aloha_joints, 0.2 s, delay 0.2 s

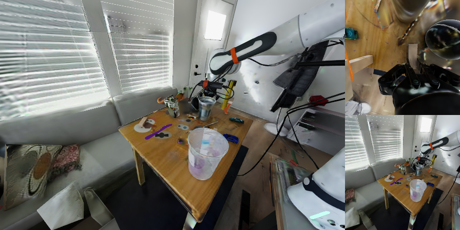R joints -29 14 8 -106 5 116 61, 568 -202 16, -2 14 -99, 100 10 -1, 26. Camera 392 505 371, 47 -70 -54, -83 -56 1
[-0.514, 0.249, 0.140, -1.843, 0.080, 2.032, 1.073, 0.29]

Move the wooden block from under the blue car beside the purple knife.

[-0.513, 0.240, 0.140, -1.852, 0.076, 2.039, 1.073, 0.00]
